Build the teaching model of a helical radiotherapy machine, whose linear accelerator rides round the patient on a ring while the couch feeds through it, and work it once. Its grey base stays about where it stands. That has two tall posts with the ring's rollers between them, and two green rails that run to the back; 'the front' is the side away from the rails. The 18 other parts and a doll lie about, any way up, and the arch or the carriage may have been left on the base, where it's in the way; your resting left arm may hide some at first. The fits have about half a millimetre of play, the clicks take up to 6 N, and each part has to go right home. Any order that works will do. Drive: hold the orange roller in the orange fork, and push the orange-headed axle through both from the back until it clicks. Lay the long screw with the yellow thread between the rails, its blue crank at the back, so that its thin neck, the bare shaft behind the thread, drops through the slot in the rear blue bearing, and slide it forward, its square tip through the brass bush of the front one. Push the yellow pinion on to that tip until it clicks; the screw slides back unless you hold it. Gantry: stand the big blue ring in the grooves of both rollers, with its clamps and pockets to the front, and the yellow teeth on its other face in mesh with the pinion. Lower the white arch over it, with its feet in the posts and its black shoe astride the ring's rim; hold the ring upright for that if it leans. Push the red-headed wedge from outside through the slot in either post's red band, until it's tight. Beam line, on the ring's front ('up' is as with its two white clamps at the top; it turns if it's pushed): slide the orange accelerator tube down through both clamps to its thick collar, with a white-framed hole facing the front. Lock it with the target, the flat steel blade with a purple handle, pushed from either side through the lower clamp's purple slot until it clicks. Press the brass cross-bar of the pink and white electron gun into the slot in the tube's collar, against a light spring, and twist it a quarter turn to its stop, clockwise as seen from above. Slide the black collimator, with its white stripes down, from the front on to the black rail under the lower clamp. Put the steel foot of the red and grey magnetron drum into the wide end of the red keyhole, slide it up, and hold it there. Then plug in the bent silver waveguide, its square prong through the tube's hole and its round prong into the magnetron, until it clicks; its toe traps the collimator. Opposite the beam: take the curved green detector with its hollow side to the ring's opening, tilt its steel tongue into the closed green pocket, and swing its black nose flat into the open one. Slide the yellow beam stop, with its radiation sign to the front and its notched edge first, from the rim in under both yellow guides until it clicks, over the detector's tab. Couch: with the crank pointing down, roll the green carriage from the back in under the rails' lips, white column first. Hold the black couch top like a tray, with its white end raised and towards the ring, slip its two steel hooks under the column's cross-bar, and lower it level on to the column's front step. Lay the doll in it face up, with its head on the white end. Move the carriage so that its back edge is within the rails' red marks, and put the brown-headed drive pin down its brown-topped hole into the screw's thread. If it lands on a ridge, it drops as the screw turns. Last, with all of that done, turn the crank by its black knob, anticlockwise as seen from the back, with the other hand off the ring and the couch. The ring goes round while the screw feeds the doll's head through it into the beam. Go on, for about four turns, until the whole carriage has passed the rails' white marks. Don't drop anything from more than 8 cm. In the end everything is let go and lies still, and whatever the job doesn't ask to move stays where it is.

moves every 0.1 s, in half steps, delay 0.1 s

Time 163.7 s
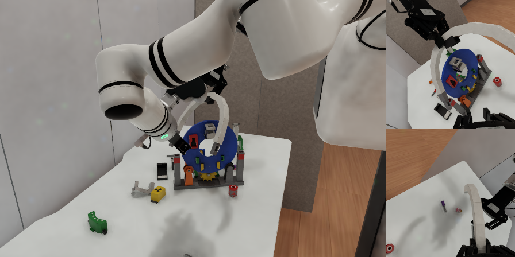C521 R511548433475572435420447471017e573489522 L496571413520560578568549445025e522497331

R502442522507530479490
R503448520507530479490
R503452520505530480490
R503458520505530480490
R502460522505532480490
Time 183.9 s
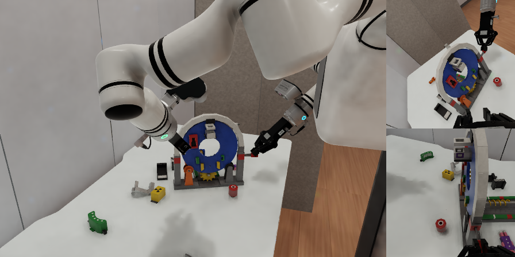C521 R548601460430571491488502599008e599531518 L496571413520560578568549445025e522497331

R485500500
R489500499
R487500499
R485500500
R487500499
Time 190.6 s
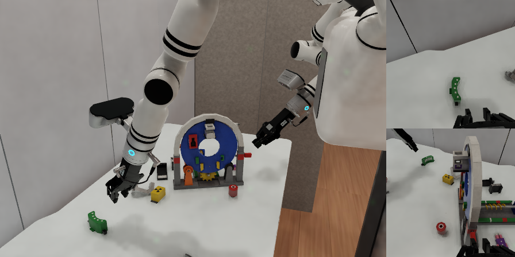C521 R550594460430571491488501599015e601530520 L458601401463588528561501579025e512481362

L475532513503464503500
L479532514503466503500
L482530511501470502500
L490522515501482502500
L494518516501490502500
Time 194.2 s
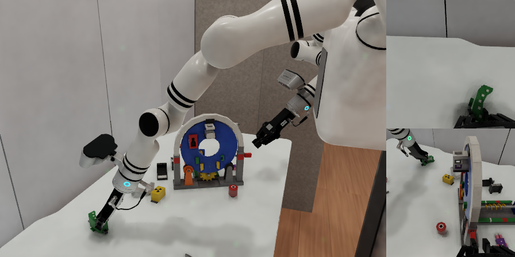C521 R550594460430571491488501599015e601530520 L446622403453587513526500597018e516506381

L494448500
L487434504
L485434504
L487456504
L488478501
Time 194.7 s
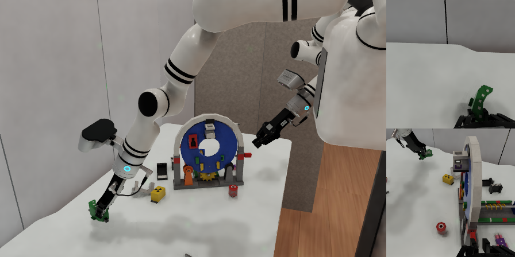C521 R550594460430571491488501599015e601530520 L446612403453587513526500597018e514496383

L494494500
L496496501
L494496502
L494496502
L496496501
hold
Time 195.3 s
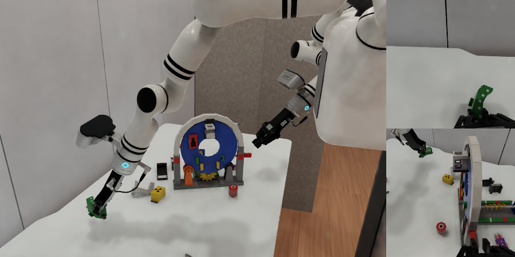C521 R550594460430571491488501599015e601530520 L445611403452587513526500597018e514493383

hold
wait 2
L509484502506496500490
L520468505513492501490
L532466512525488501490
L538472518534486501490
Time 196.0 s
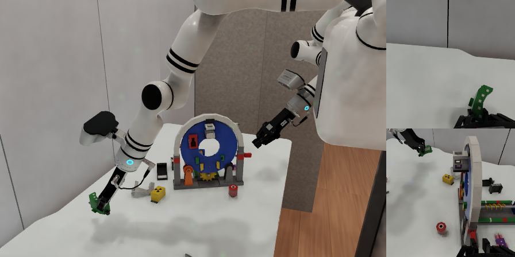C521 R550594460430571491488501599015e601530520 L449606405451585520522490597018e513489380

L547484514535482498490
L551490513535482498490
L557494519534484497490
L563498518534484495490
L566498519535484492490
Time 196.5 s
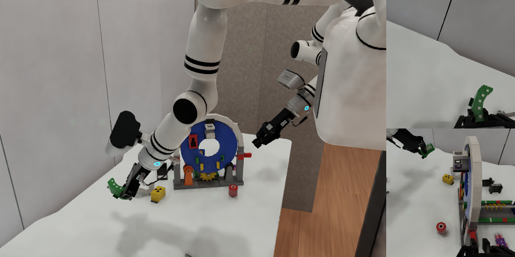C521 R550594460430571491488501599015e601530520 L461603411448577537509462592018e511486371

L570502520535486492490
L541504507519492495490
L544506508519492493490
L555498524529490494490
L552506514521492492490e510542454
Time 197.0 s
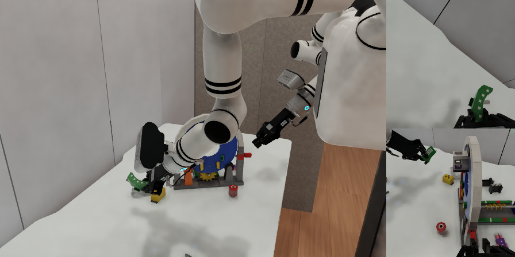C521 R550594460430571491488501599015e601530520 L473601417448569551498440580018e512493360

L554510514520492490490e514546454
L558504521528490490490
L553510512520494490490
L557510519522496490490
L560502529530492489490
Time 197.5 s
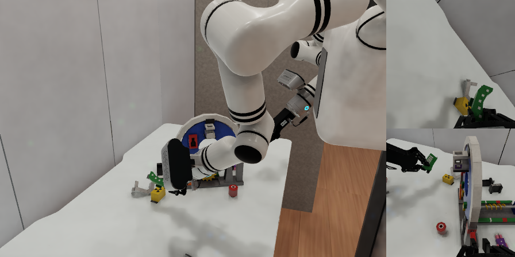C521 R550594460430571491488501599015e601530520 L486602422449561560488425565018e515504351

L553508520522496490490
L553508520522496490490
L558500529528494488490
L554506522520496488490e533546476
L550504523521496488490e537546477
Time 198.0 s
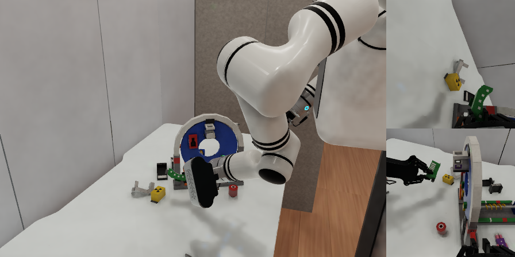C521 R550594460430571491488501599015e601530520 L499602428451551571478414547018e522516346

L558504527531496485490
L549508519520498488490
L548506522520498490490
L553500533531498485490
L567504539534500480490
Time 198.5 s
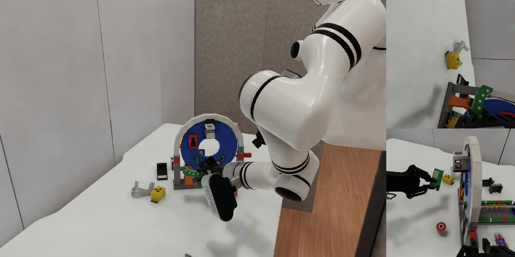C521 R550594460430571490488502599015e601530520 L511602435454538580466409523018e530527343

L556500536529500484490
L539500527520500490490
L528500525518500491490
L524500525518502489490
L524498525516502489490
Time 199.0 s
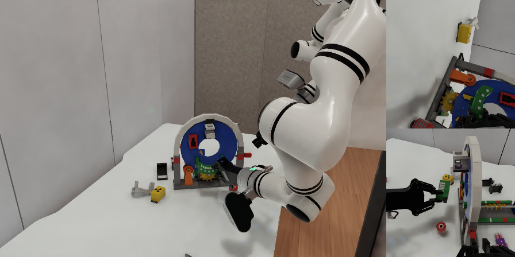C521 R550594460430571490488502599015e601530520 L520602441457527586454411505018e537535346

L518498520512502492490
L512498520507502496490
L507500519
L505498519
L505500517
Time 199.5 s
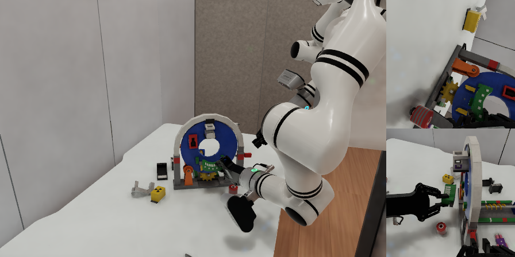C521 R550594460430571491488502599015e601530520 L522602445459524588452413501018e539537349

L503500518
L503500512
L502498508
L503500503
L503500503
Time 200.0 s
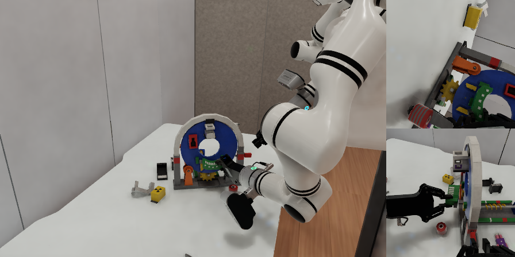C521 R550594460430571491488502599015e601530520 L522602447459523588452413501018e539538351

L503498503
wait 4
L500500508502498499490
L499502513
L500502515
L495502512
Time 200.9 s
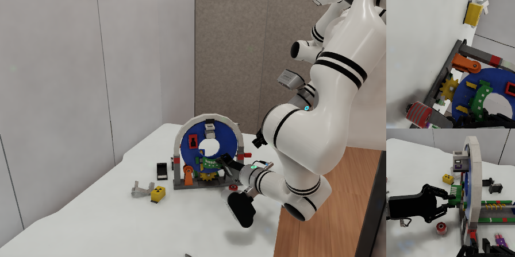C521 R550594460430571490488502599015e601530520 L522602449458523588451413500018e539538352

L494500510
L491500505
L490500501
L492500500
L494500500
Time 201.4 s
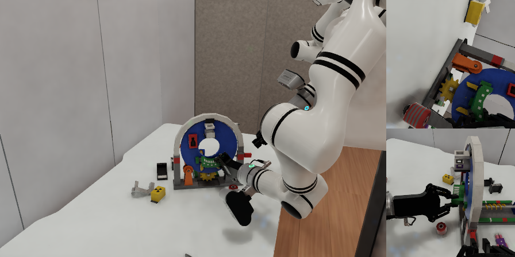C521 R550594460430571490488502599015e601530520 L521602450459523588451413499018e539539353

L493500498
L493500498
L493500498
L493500498
L493500498
L493500498
L493500498
L493500498
L493500498
L493500498
L493500498
L498500499
L500500500
L502498499498500499490
L504498501
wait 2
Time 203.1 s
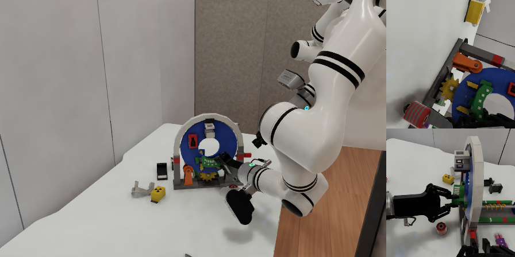C521 R550594460430571490488502599015e601530520 L521602450459524588451413500018e539538353

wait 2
L498500501
L494500500
L494500500
L494500500
L496498499
L496498499
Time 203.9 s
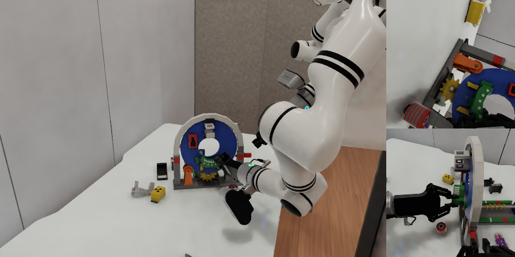C521 R550594460430571490488502599015e601530520 L521602450459524588450413501018e538538353

L496496499
L496496499
L496496499
L496496501
L497498503
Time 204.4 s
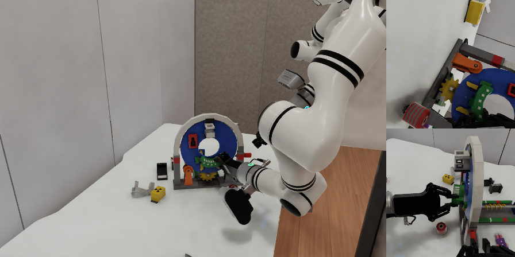C521 R550594460430571490488502599015e601530520 L521602450459524588450413501018e538538353

L497500503
L499502502
L501502502
L502502499
hold
